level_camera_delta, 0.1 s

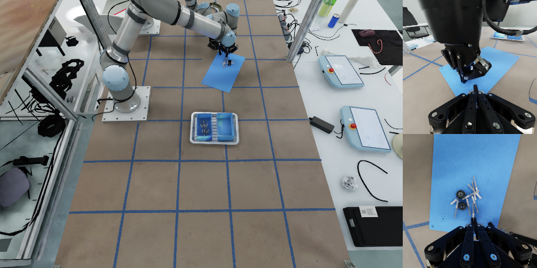R 171 978 1134, 0 100 0, -97 0 23, 4. L 127 977 1155, 36 56 -75, -90 0 -43, 0. Camera 993, 0 88 48, 100 0 0

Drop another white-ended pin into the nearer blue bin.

R501479500500500499496 L500500500500500500500
